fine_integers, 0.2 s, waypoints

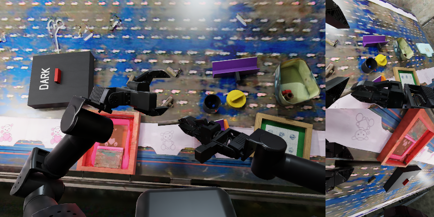R 366 1 110, 43 74 -52, 73 6 68, 18. L 442 48 246, 32 -67 -67, -88 5 -47, 100. Camera 153 -3 1015, 28 9 -95, 4 -100 -8
36582,64,11039,-14901,-22416,-15064,1822,44240,4793,24617,16818,-21335,11779,10002

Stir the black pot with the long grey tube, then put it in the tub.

38536,-2592,12978,-11599,-25790,-15493,0,44199,4863,24543,16828,-21352,11766,10007
